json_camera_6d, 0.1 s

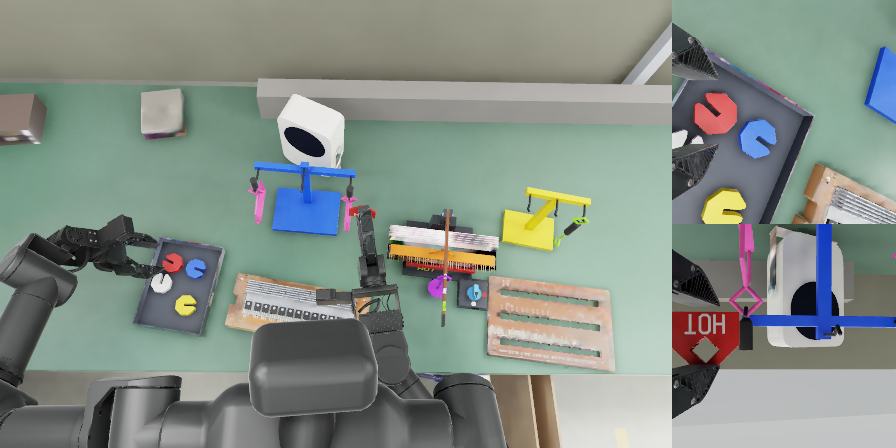R 60 -25 1161, -11 -92 38, 0 -38 -93, 53. L -436 82 1268, 53 16 83, 30 88 -36, 60. Camera 1278, 1 -38 -92
{"right": {"position": [0.060, -0.025, 1.161], "rotation": [-0.994, 0.104, -0.045, 0.002, -0.379, -0.926], "gripper": 0.053}, "left": {"position": [-0.436, 0.082, 1.268], "rotation": [0.795, -0.441, -0.417, 0.301, 0.883, -0.359], "gripper": 0.060}}

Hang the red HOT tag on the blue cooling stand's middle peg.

{"right": {"position": [-0.008, -0.036, 1.171], "rotation": [-0.992, 0.116, -0.053, 0.005, -0.377, -0.926], "gripper": 0.012}, "left": {"position": [-0.436, 0.082, 1.268], "rotation": [0.795, -0.441, -0.417, 0.301, 0.883, -0.360], "gripper": 0.061}}
